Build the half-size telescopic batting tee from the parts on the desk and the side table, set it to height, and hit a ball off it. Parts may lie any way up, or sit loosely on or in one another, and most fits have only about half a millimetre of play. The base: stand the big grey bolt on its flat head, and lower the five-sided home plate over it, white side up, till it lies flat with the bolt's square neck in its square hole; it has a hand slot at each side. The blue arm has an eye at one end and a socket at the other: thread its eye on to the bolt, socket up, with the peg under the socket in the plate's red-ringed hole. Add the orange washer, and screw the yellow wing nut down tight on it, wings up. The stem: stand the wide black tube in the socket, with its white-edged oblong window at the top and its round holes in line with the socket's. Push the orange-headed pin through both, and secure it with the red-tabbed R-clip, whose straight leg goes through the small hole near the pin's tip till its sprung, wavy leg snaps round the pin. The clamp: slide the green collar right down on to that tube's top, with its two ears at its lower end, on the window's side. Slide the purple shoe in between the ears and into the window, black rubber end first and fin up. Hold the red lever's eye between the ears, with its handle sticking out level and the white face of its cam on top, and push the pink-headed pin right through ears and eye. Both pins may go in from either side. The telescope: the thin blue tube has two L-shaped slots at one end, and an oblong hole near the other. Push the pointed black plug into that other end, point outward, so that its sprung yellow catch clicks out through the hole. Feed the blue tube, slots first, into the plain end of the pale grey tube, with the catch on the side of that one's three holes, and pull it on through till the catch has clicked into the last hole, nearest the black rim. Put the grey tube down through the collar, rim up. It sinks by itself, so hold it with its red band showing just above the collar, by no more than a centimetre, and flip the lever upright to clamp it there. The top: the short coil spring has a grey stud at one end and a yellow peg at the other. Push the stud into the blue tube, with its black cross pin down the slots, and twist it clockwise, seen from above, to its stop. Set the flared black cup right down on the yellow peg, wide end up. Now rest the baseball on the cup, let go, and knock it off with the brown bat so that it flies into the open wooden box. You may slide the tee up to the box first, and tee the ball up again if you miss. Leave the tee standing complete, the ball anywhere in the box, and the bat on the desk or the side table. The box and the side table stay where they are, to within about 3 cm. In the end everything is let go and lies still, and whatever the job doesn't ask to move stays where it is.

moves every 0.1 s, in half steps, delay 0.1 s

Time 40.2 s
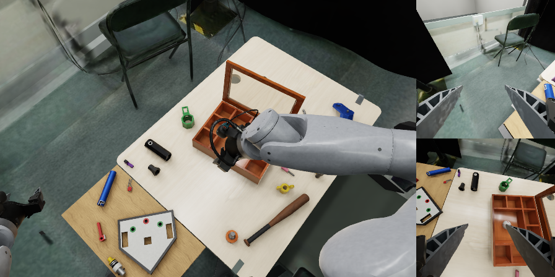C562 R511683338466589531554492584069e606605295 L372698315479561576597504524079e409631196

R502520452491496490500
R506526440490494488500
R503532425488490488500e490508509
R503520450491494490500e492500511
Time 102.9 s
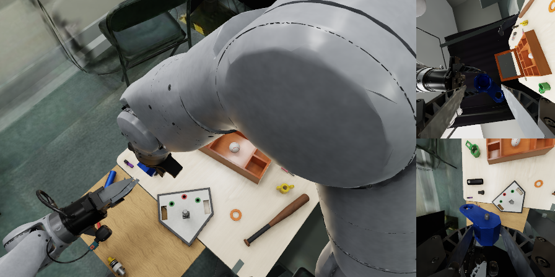C562 R468653317479597508577522440042e520530281 L460653310581486556496595530066e401619208

R496504497e506502513
Re510502512
hold
hold
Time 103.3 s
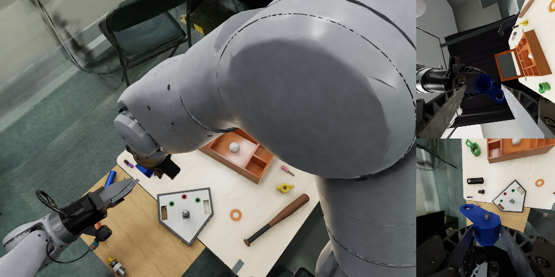C562 R467654316479597508577522440042e521530282 L460653310581486556496595530066e401619208

hold
L512496510500500500486
L523494520498500500486
L521494518500500500491
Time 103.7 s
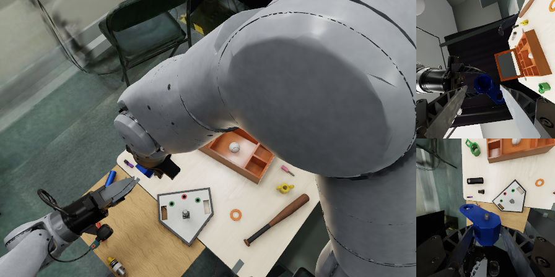C562 R467654316479597508577521440042e521530282 L461654311581486557496596529058e401619208

L518494513
L516494513
L516494513
L512494512
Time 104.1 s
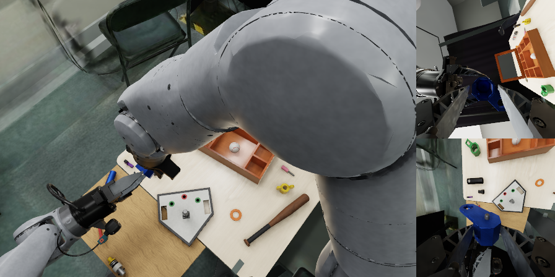C562 R467654316479597508577521440042e521530282 L465653314581486557496596529053e402620210

L509496510
L509496510
L510494510
L512494510
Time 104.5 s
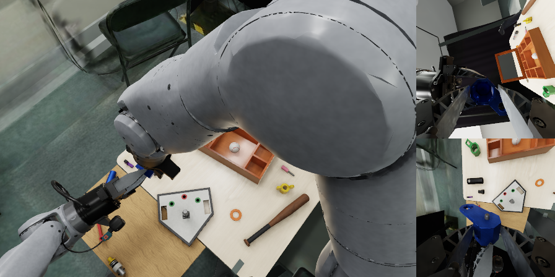C562 R467654316479597508577521440042e521530282 L467653315581486557496596529053e402621212

L509496508
L503496505
hold
hold
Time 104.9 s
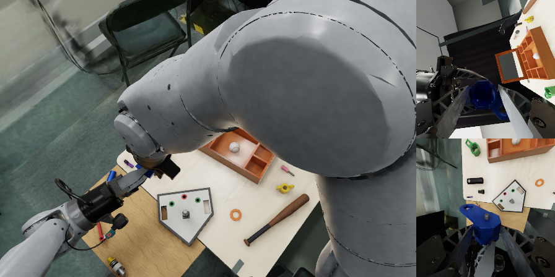C562 R467654316479597508577521440042e521530282 L468652316581486557496596529053e402621212

hold
L500498502500500502460
L500500502500500502460
L498500500500500500460
L498500500500500500460
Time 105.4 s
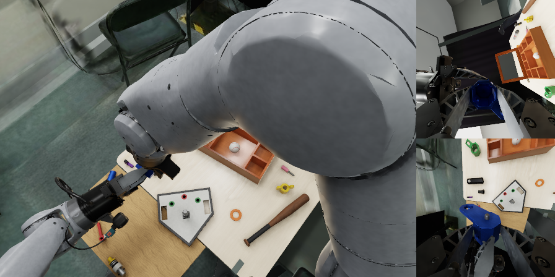C562 R467654316479597508577521440042e521530282 L468652317581486557496596529042e402621212

L498500500500500500460
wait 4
R500502500502500500514
R500502500502500500510
R502500500500500500508
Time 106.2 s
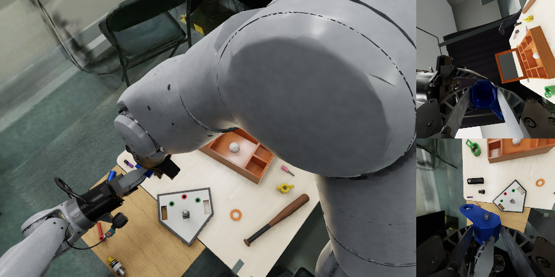C562 R467654316479597509577522440047e521530282 L468652317581487557495596529042e402621212

hold
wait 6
R502488498
R505476497
R507458497
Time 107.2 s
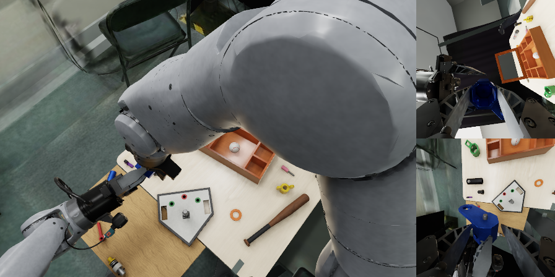C562 R468653316480598508577521440051e522529281 L468652317581487557495596529042e402621212

R507448495
R507448497
R504456499
R500474500
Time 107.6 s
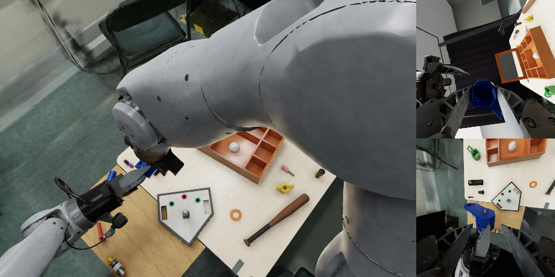C562 R470644315480598508577521440051e527525277 L468652317581487557495596529042e402621212

R498490500
hold
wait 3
R506504511495500505500
R516512523488500508500
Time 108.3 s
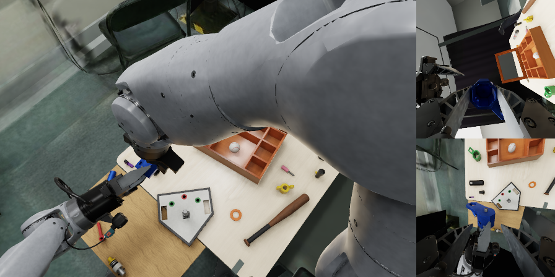C562 R470642315479597508577522440051e529525277 L468652317581487557495596529042e402621212

R531522542482504511500
R538528551479506517500
R535526546482506513500
R535528545482508511500 L502502500496498499490
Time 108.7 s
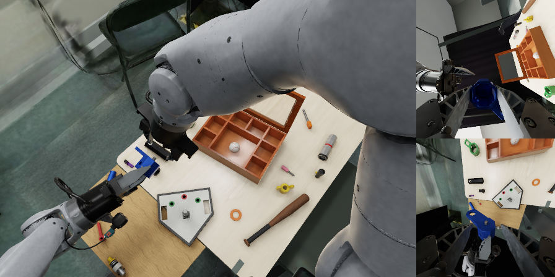C562 R475645323470595497575522437051e535528287 L468652317581487557495596529042e402621212

R534532550482508513500 L502506500492496499490
R541536556481510515500 L504510499490494498490
R528524535488508508500 L502510498494496499490
R529528533488508508500 L504514499488494498490
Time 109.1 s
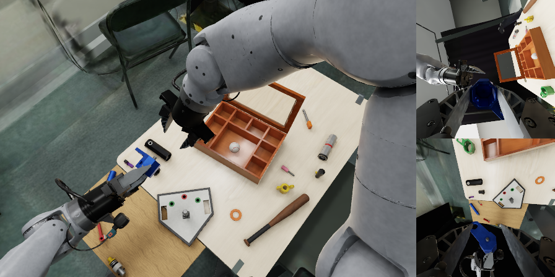C562 R481651332461591488570521431051e541534299 L468653317580488559496597525042e402621211

R531534542486508512500 L504518501482488497490
R544544552482512513500 L509520497481486495490
R537554543482516513500 L509522497479486494490
R533566534482520513500 L508524499474484496490
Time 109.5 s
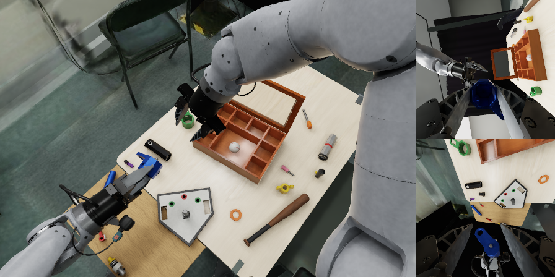C562 R487656340452586482564520425051e547543308 L469656317574494567497599512042e402621208

R525558520484518511500 L506518499480488497490
R521562510484520509500 L509518497481488495490
R516570501482522509500 L506524501477484494490
R515564494485518508500 L509518497481488495490
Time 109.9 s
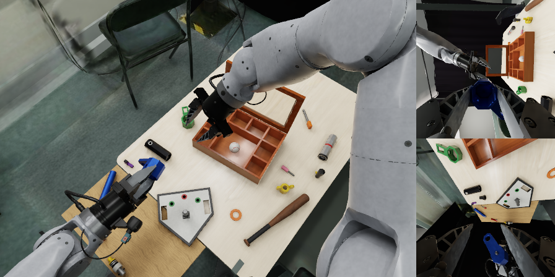C562 R491668344442579480551516416051e551554315 L470660318566503575500600496042e401620205

R509562481487516506500 L509516497482488497490
R501564470489518504500 L506518499480486497490
R501570460487520504500 L511520498479486494490
R502568452487518502500 L508520499479486494490
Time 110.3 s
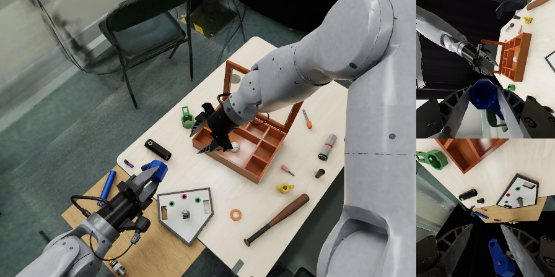C562 R492680341435574482539511408051e553563320 L471664318559512580504598482042e402620203

R503568450488516500500 L508518499479488494490
R499566447488516500500 L508516499480488497490
R502544466492510499500 L508510499488492498490
R506544463494510499500 L510510500489492496490
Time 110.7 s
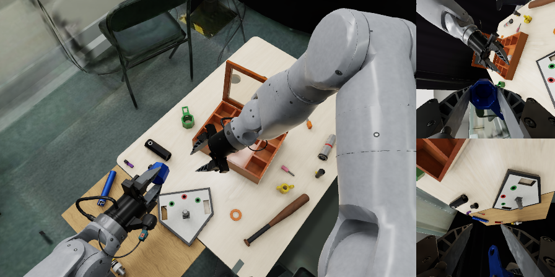C562 R491691333432572484528505404051e552571322 L472667318551522583509595469042e402621203

R506552463496514499500 L508518501483488495490
R512566443490514496500 L512518500479488494490
R506542463492508497500 L510510500489494496490
R510542463494508497500 L510508500489492496490
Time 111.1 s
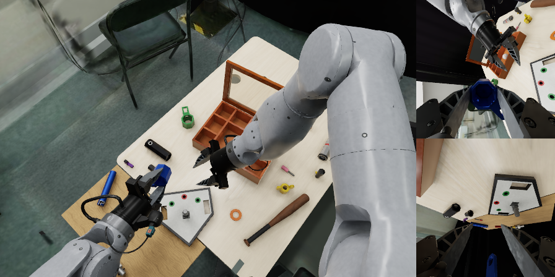C562 R492701326432572489519502402051e551578323 L473671318545531584515590459042e402622204

R513552462496512497500 L508518499480488497490
R519562446492512497500 L514516500479488494490
R516554454492510497500 L514518502477484494490
R513548460494510497500 L514524500473480493490
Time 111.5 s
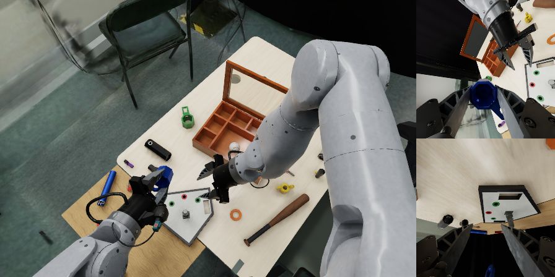C562 R494710320432573493510500401051e550585324 L473674319538541583522583449042e404624206

R506528475496506499500 L518524499471482491490
R504512487 L518524501469482491490
R500504498 L516524503469480493490
R502502498 L518522503471480493490
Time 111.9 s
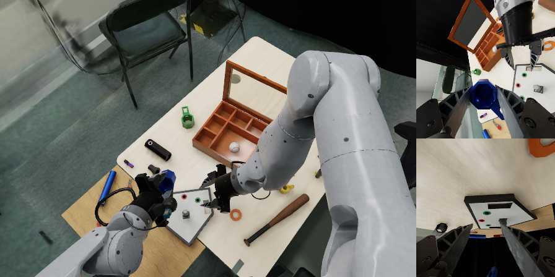C562 R495714316432573494507497400051e550590324 L475681318528558576535568435042e407628211

L515522505471480491490
L515524507471480491490
L513524506469480493490
L515524505469480493490
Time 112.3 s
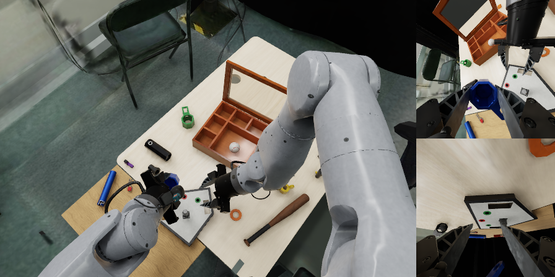C562 R495714316432573494507497400051e550590324 L477686318521573565548550428042e411633219

L515522507471478493490
L515524505471478491490
L513522506471480493490
L501528506466478498490e487404609
